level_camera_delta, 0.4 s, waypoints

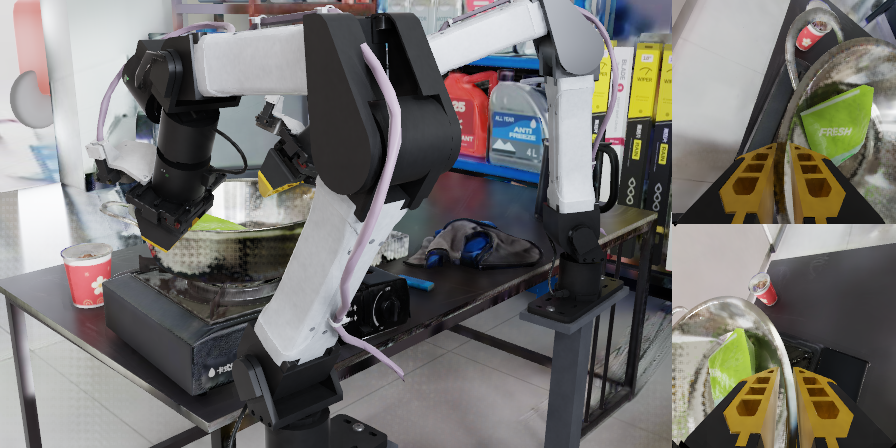R -96 257 1035, -71 69 9, 42 33 85, 13. L -196 260 814, -28 85 45, 42 -32 85, 10. Camera 436, 0 29 96, 100 0 0

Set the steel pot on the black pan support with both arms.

R501502501500500499538 L500500500500498500540
